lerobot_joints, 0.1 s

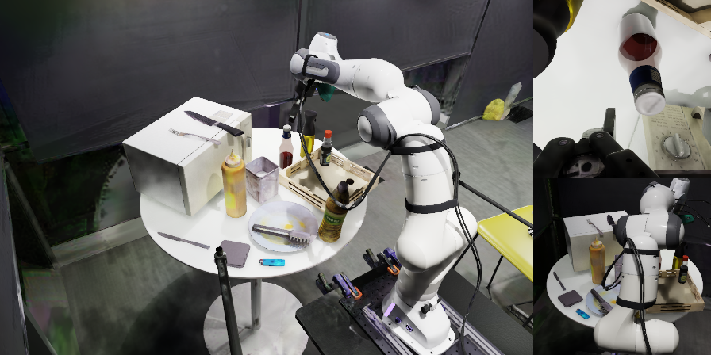R joints 5 27 -16 -79 21 114 -55, 742 -46 253, 20 20 -96, -65 76 3, 68. Camera -372 732 1031, 67 -39 -63, -50 -86 0
{"j1.pos": 5.1, "j2.pos": 27.4, "j3.pos": -16.1, "j4.pos": -78.5, "j5.pos": 21.3, "j6.pos": 113.6, "j7.pos": -55.4, "grip.pos": 77}

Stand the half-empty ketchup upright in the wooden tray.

{"j1.pos": 6.1, "j2.pos": 29.9, "j3.pos": -16.4, "j4.pos": -76.7, "j5.pos": 20.1, "j6.pos": 114.9, "j7.pos": -53.3, "grip.pos": 77}
